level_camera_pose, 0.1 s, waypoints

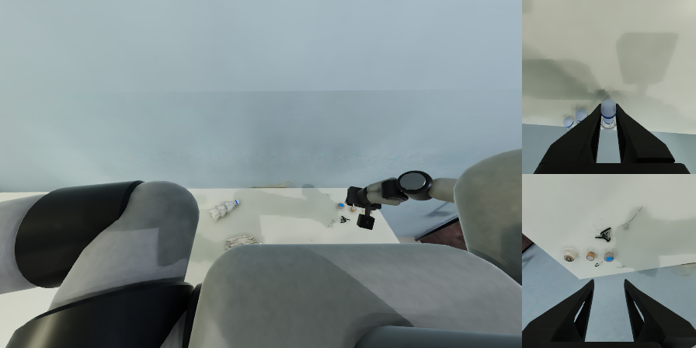R 380 521 341, 10 93 36, -96 0 27, 47. L -420 627 216, -15 91 38, -93 0 -38, 21. Base. Camera 655, -1 71 70, 100 1 0
R595630335510593536404500527047 L395657304485591538407500462021 B500500500

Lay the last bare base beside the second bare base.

R595630335509593535404499527048 L395659304485591538407500462017
